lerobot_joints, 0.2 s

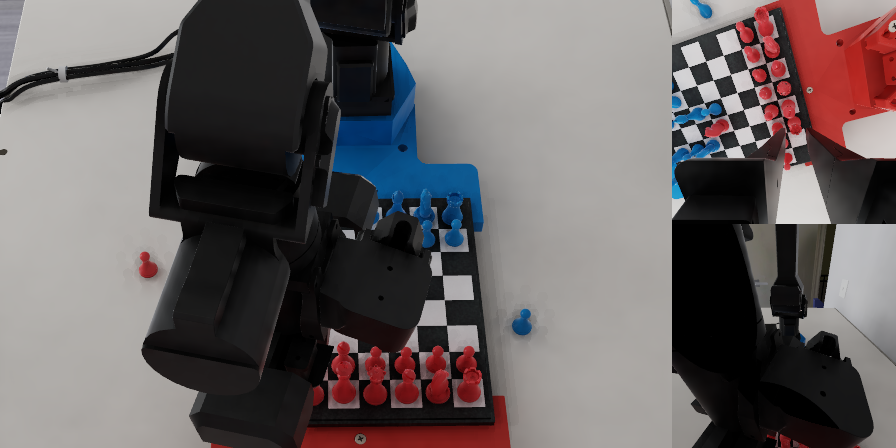R joints -14 96 53 -47 -9 -86, 266 -40 67, 4 15 -99, 95 -31 -1, 19. Camera 582 -33 659, -58 2 -81, 3 100 0
{"j1.pos": -13.8, "j2.pos": 95.7, "j3.pos": 53.2, "j4.pos": -47.5, "j5.pos": -8.7, "j6.pos": -85.9, "grip.pos": 22}

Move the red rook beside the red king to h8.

{"j1.pos": -13.8, "j2.pos": 96.2, "j3.pos": 53.4, "j4.pos": -47.2, "j5.pos": -8.1, "j6.pos": -87.7, "grip.pos": 22}
